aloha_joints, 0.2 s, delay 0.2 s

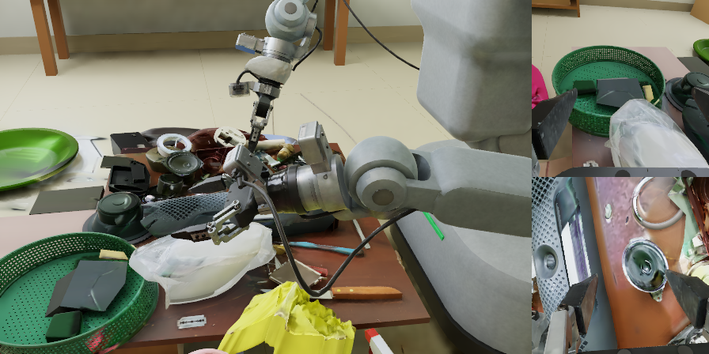R joints -132 -30 57 120 141 -1 17, 380 -179 97, 31 37 -88, -8 -91 -41, 64. L joints 80 -70 -28 -118 -26 26 2, 514 179 186, 91 -27 -31, -23 -96 14, 97. Camera 465 834 613, -10 -86 -49, -99 12 0
[1.399, -1.218, -0.487, -2.060, -0.447, 0.461, 0.031, 0.96, -2.303, -0.524, 0.991, 2.098, 2.463, -0.013, 0.298, 0.63]

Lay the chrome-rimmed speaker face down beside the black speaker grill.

[1.399, -1.218, -0.487, -2.060, -0.447, 0.461, 0.031, 0.95, -2.350, -0.484, 1.042, 2.088, 2.705, 0.048, 0.330, 0.77]
